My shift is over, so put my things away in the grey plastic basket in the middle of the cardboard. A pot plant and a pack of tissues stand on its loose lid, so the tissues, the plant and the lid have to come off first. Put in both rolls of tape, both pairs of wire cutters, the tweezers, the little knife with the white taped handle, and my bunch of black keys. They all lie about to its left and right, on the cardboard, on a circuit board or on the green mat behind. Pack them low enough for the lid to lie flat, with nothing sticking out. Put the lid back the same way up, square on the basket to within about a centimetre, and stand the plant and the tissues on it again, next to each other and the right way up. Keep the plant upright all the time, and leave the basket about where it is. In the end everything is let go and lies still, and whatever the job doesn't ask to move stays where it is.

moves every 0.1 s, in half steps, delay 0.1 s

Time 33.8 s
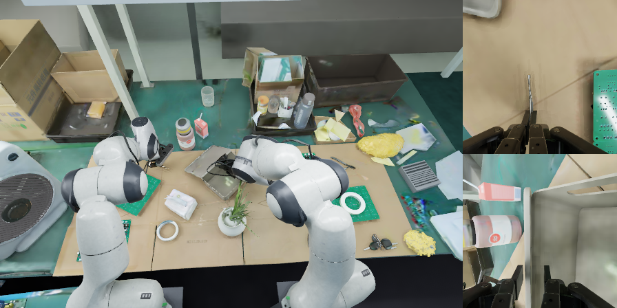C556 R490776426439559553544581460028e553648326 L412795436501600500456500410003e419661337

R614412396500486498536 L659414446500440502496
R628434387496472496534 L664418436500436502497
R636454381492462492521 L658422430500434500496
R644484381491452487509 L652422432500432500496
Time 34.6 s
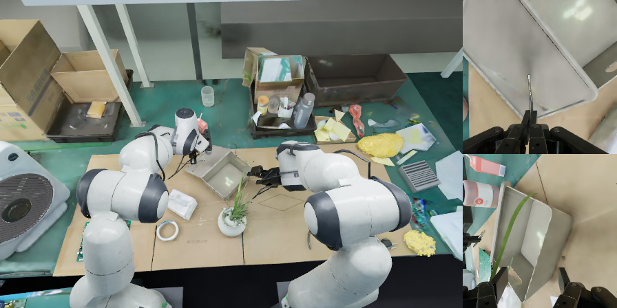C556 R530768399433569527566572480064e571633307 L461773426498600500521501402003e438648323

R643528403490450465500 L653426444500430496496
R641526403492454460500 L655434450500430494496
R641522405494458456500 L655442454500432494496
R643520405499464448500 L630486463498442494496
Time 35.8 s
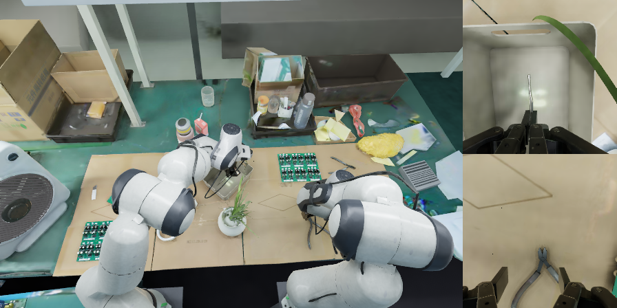C556 R596787360495600498596505526064e581629295 L500784412497600499573502432003e455654322

R514572505503496490500 L514566509502496494496
R507566512500496494500 L516538509502498494496
R503556516 L516516507502498494496
R503536522 L516502507502498492496
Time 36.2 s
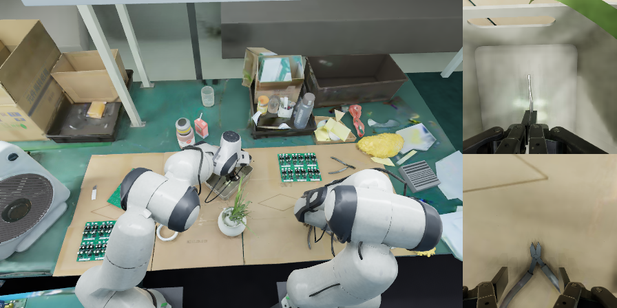C556 R598797356499600499596501527064e581632304 L500795413497600499573502432003e457659326

R505520524 L514496507502498492496
R505508524 L514496505502498494496
R503500522 L512498503500498494496
R501498522 L512498503500498494496
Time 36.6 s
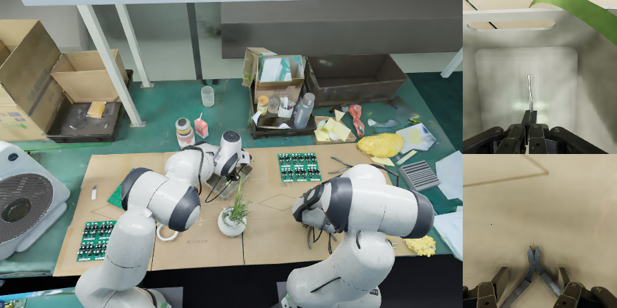C556 R598801357500600498596501528064e582634310 L501795413497600499573502432003e457660327

R501498520 L510500501500498494497
R501498520 L510500501500498494496
R501498520 L510500501500498494496
R501498520 L510500501500498494496
R501498520 L510500501500498494496
R501500516 L510500501500498494496
R501502510 L508500500
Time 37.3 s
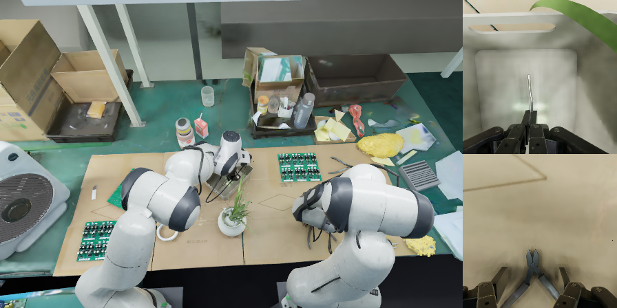C556 R598800358500600500596500528064e582634310 L501795414498600500574501433003e457660327

R500502506 L504502498
R500504502
R500504502
R500504502
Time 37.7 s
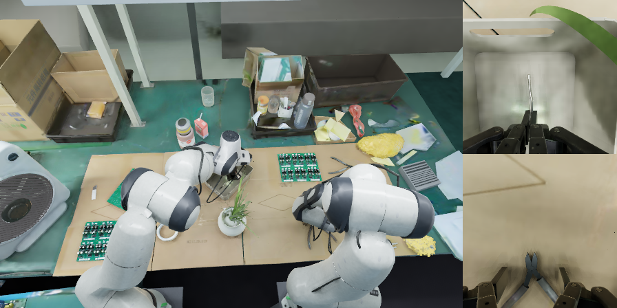C556 R599800359500600500596500528064e582634310 L502794414500600500575500433003e457660327

hold
hold
hold
hold
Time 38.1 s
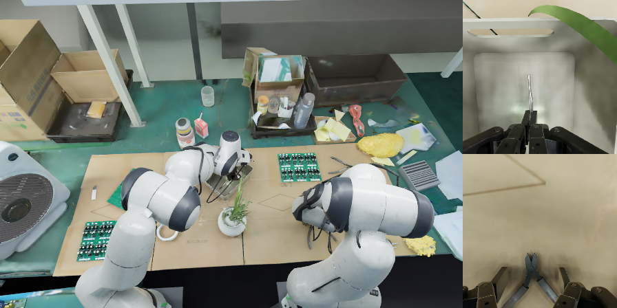C556 R599800359500600500596500528064e582634310 L502795414500600500574500433003e457660327

hold
hold
hold
hold
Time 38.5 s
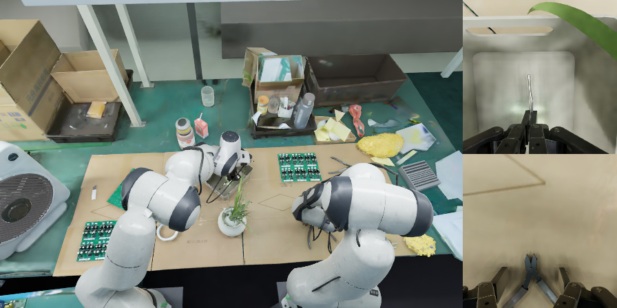C556 R599801359500600500596500528064e582635311 L502795414500600500574500433003e457660327

hold
R500498500500500500460 L500496500500500500522
R500498500500500500460 L500496500500500500522
R500498500500500500460 L500496500500500500522
R500500496500500500460 L500496500500500500510
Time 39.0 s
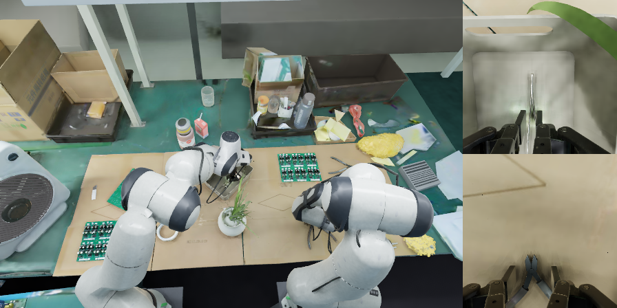C556 R598800360500600500596500529039e582634310 L502795414500600500574500433021e457660327

R502504492498502500470
R502506492498502500479
R504506492498502500488
R504506492498502500488
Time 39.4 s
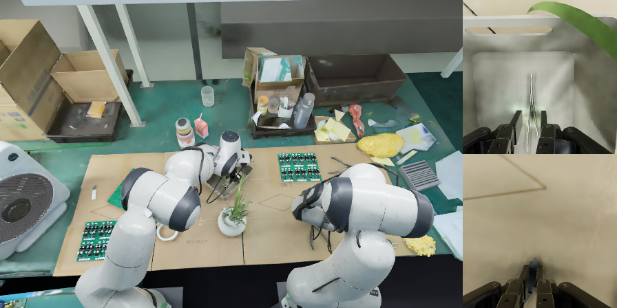C556 R598800360500600501596500529012e582634310 L502795413500600500574500433026e457660327

R504506492498502500488
R502506492
R502506492
R502506492
R502506492
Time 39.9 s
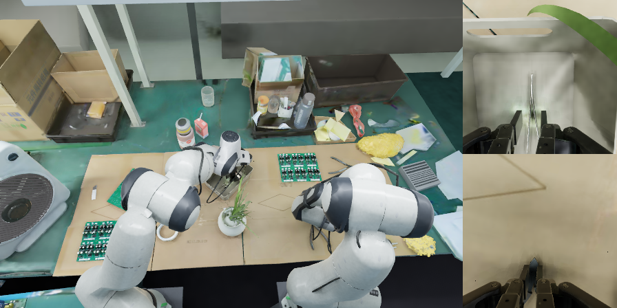C556 R598800360500600501596500528012e582634310 L502795414500600500574500433026e457659326

R502478492 L498474498
R502452492 L498448498
R480416507498508500490 L496404496
R452380528500514500490 L492370494
R403380563504524500490 L471354488498496502540
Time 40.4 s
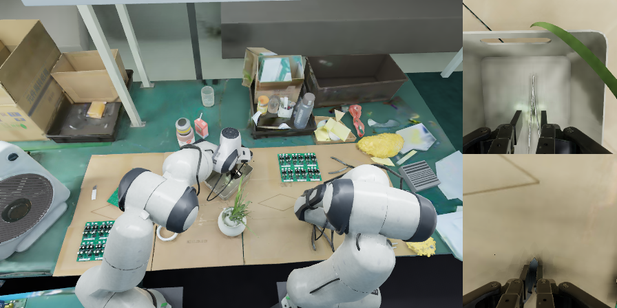C556 R599797360500600498597500525012e582633306 L503787415501600501574500433026e455656324

R369392585504534500490 L449352485498494502540
R349418596504540500490 L399394479498486504540
R345440600500542500490 L357436475498480504526
R348454602498544500490 L327484469498474502513
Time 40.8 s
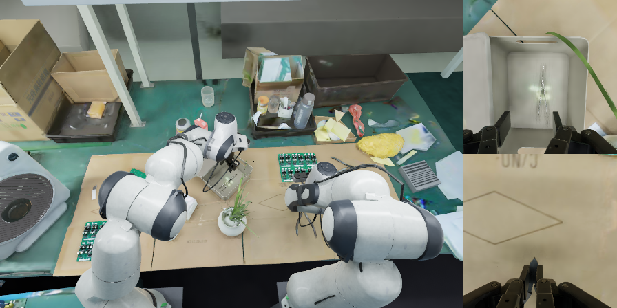C556 R582784372500600501600500508012e577629296 L496766415501600501576500436061e449646316

R352460604498548500490 L313512468496472502500
R352464608498548500490 L315524470498472500500
R352468610496550500490 L321526473500472498500
R350468612496550500490 L327524475502472498500
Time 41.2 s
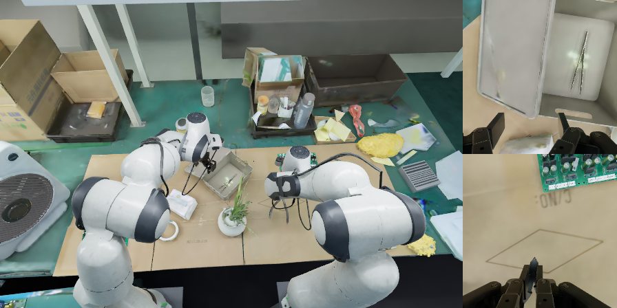C556 R560778387500600502599501483012e572631301 L468767411499600499585500447068e440640311

R350468614496550500490 L329520475502474498500
R350466614496548500490 L331518477502474500500
R352464614496548500490 L331516479502474500500
R352464614498548498490 L333518481502472498500
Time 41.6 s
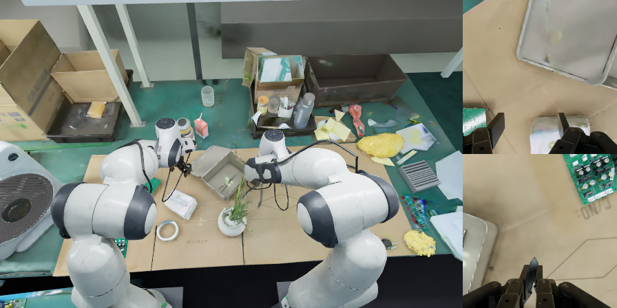C556 R538774403499600501591501459012e566635311 L440771408499600498592500460068e433638310

R352464614498548498490 L333518483504472498500
R373494599498542498490 L331518483504474500500
R393524587498534496490 L331518485502474500500
R435562559498522496490 L330520487502474500500
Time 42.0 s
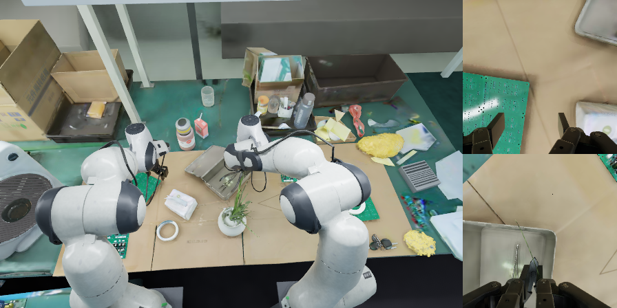C556 R517772417498600501579502439012e558643322 L413774405500600499597500474068e427637310

R464586540498514496490 L330522491502474500500
R487592525500508496490 L326528495502474502500
R493586522502504496490 L324534497502474502500
R493562518504502496490 L322536503500474504500e445538553
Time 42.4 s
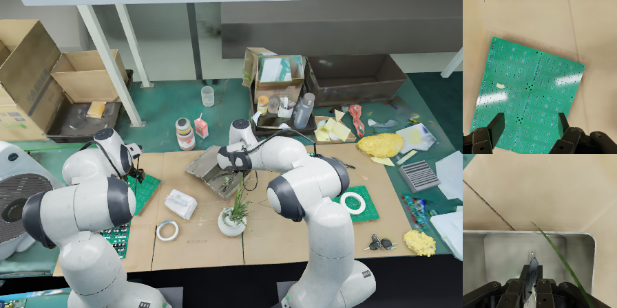C556 R511788421498600498575500434012e553653332 L387776400501600500599499488068e420638311

R491542518504502496490 L317536506500474504500e441544559
R489510517506502496490 L315536510500474504500
R489490515504502496490 L317538512500474502500
R489488513 L325542513498474502500
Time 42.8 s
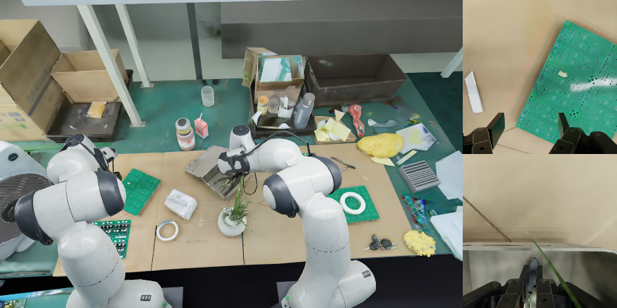C556 R511797422498600498574500433012e552658336 L359779397500600501600500503068e412642316

R491488514 L333546511496476500500
R491488514 L377570514496484500500
R491488512 L415594516496490500500
R491488512 L457600518496496500500
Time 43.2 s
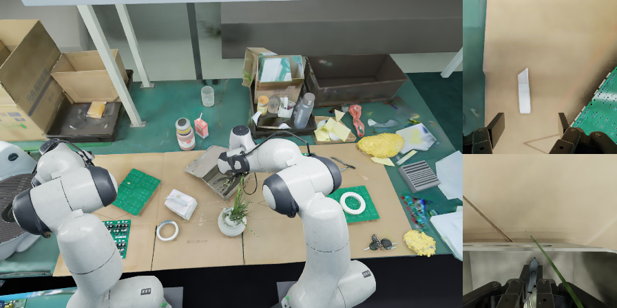C556 R511797422498600498574500433012e552658336 L337784395500600502599500516068e404649322

R491488512 L481598523
R491488512 L489580525
R491488512 L489564523
R491488512 L487540519
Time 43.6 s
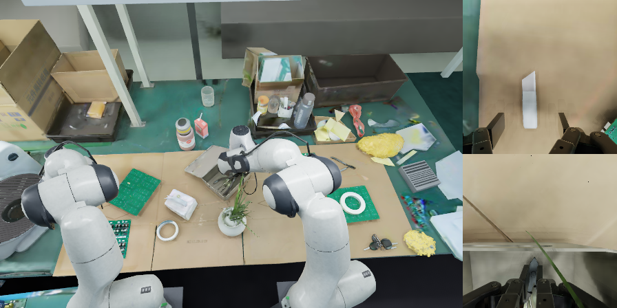C556 R511797422498600498574500433012e551658336 L334796395500600500599500517068e401656329

R493488510 L487526517
R496488506 L487516517
R500490504 L489512517
R504492500 L489512515
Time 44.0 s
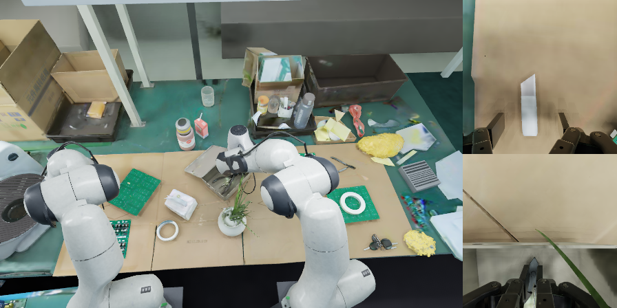C556 R510796423499600499574500432012e550658336 L334799396500600499599501517068e400658330

R504492500 L491514516
R504492500 L491514514
R504492500 L491514514
R504492500 L491514514
R504492500 L491514514
R506492498 L491514514
R506492498 L491514512
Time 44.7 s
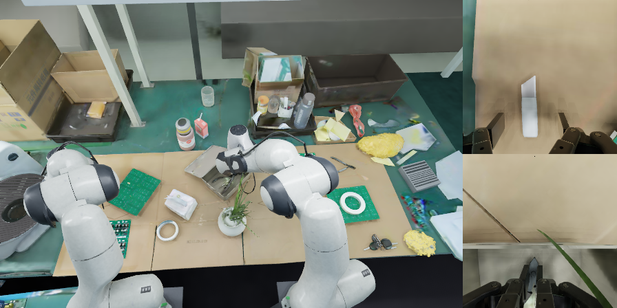C556 R509796424499600500574500432012e550659336 L334799396500600500599500517068e400658330

R506492496 L491512510
R504494496 L494510506
R504494496 L498504504
R504494496
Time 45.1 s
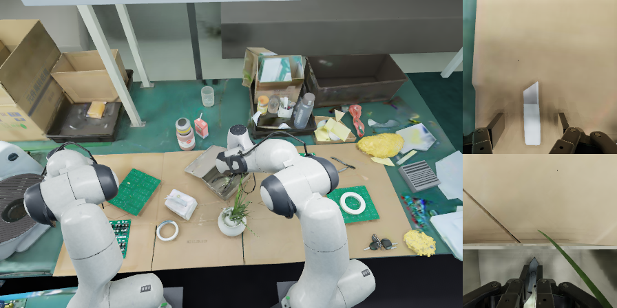C556 R510796424499600500574500432012e550659336 L333801398500600500599500517068e399660331

R504494496
R504494496 L502496500
R504494496 L502496498
R504494496 L502496498
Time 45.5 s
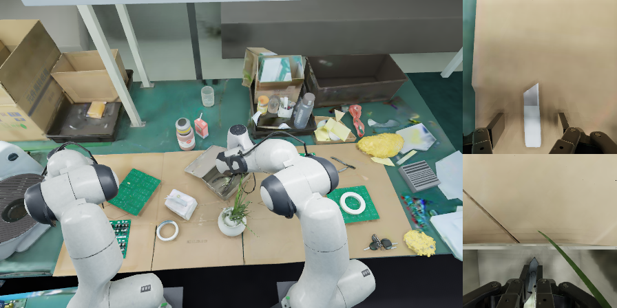C556 R510796424500600500574500432012e550659336 L333801398500600500599500517068e398660332

R502494498 L502496498
R502494498 L502496498
R502494498 L502498498
R502494498 L502496498
R502494496500500500534 L502498498500500500460
R502494496500500500534 L502498498500500500460
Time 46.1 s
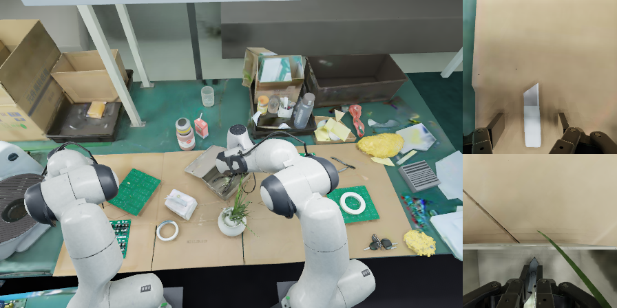C556 R510796424500600500574500432012e550659336 L333801398500600500599500517067e398660332

R502494496500500500534 L502498498500500500460
R502496496500500500522 L504498496498500500460
R502498496500500500510 L504502494498500500467
R502498496 L504502492498500500473
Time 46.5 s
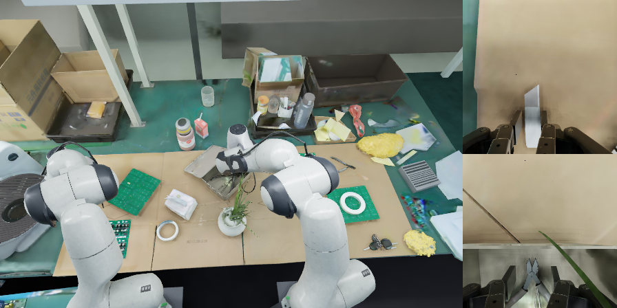C556 R510795424500600500574500432046e550658336 L332800399500600501599500517023e399660331

R502500496 L507498490498500500481
R502500496 L507498490498500500481
R502500496 L507498490498500500481
R502500496 L507498490
R502500496 L507498490
R502500496 L507498490
R502500496 L507498490
R502472496 L511472491
R502444496 L515448491
R508402496 L556432495498508500490
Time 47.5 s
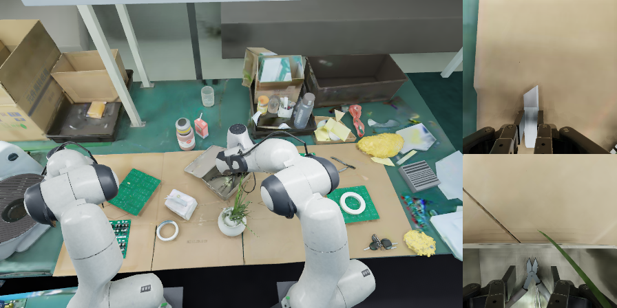C556 R510794424500600500574500433046e550657335 L333799399500600501599500516019e399659331

R514368497 L598422497498514500490
R550366497502508500516 L640426497496522500490
R586376496502516502516 L665432495496524500490
R632428497500524502515 L673438491496524500490
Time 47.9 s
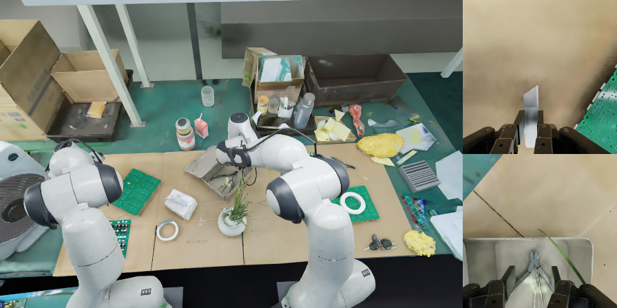C556 R513777425501600500572499431054e554650329 L347791401500600501600500508019e406652326

R662472498498530504500 L671440491498526502490
R674508501498534504500 L665442493500526504490
R672526503498536506500 L661442494502526504490
R664530509502536508500 L660442500502524504490
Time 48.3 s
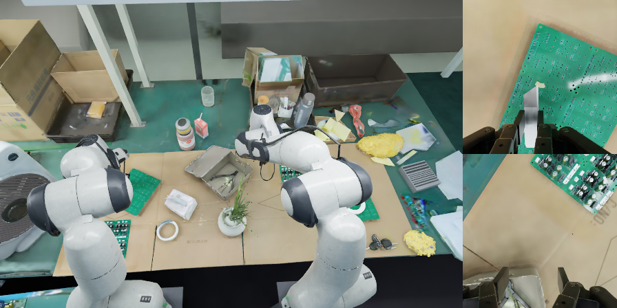C556 R539769426504600499561497421062e562643324 L375784401501600499600499493019e416643319

R656528512504534508500 L658442502504524504490
R655524514504534508500 L658442506504524504490
R655522516505532510500 L658442506502526502490
R657522520505532510500 L658442506502526502490
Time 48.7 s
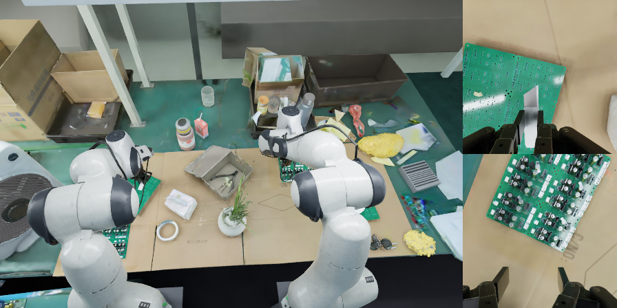C556 R567773426504600498544496410062e569643325 L402778401501600499598499479019e423638311

R659526524506532508500 L656442506502526502490
R661530528506532506500 L656442506502524504490
R660534534506532506500 L654442506500524504490
R662538543506530506500 L654442508500524504490
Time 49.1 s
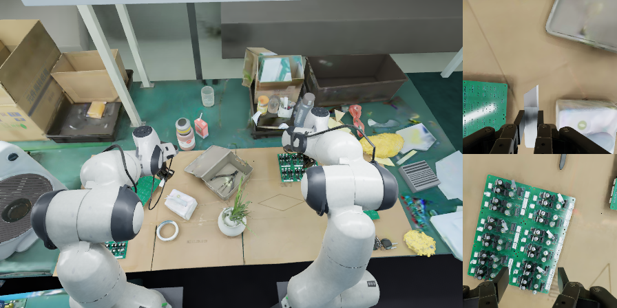C556 R594774426503600497526497404062e576644327 L429772402502600500594498465019e428635305

R666538547506530506500 L653442514500524504490
R670540549506530506500 L653440522502524506490
R670540547506532506500 L655442526502524506490
R670538547504532506500 L657442528502524506490
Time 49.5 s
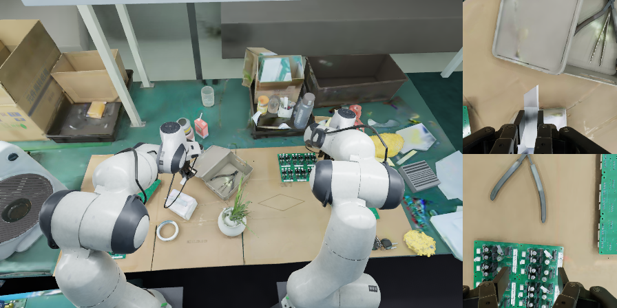C556 R621777428502600499508498400062e583649332 L456765401502600500587498452019e433634302

R670538547504530506500 L657444530502524506490
R666540547504530504500 L654462534500524506490
R660544548504528504500 L652480538500524506490
R618572544504520504500 L624522541500518506490
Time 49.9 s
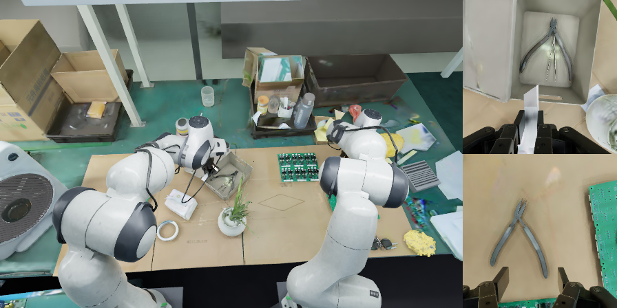C556 R648780429502600498490499400062e592657338 L481757400503600500579498439019e438635302

R578596542504514506500 L596558541502514508490
R534604540504508506500 L556592539502506508490
R508602536504502504500 L530608540502502506490e534556578
R498582538506500504500 L514616541e526558575
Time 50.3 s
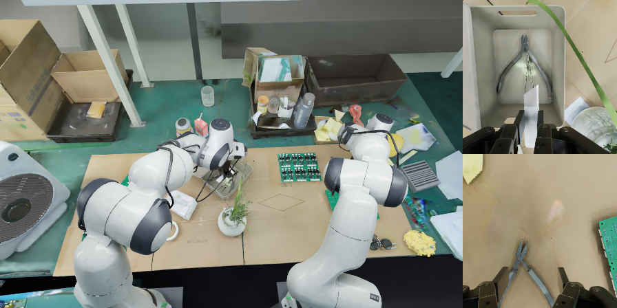C556 R661791430502600497483497402062e599668343 L496765401501600498574498432019e445640309

R498566536508500504500 L506614538
R500542534510502505500 L504606538
R502526530510502505500 L504600536
R502518530510502505500 L508582534
